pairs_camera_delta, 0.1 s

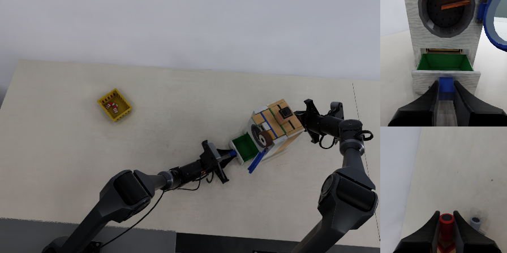R 391 -37 978, -33 -30 89, 33 85 41, 17. L 148 102 975, 87 -30 39, 44 83 -34, 18. Camera 966, 0 -39 -92

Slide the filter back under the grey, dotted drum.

R: position x=+0 y=+0 z=+0 grip=-17 | L: position x=+9 y=-3 z=+1 rotation rx=-0.1 ry=+0.0 rz=-0.1 grip=-18
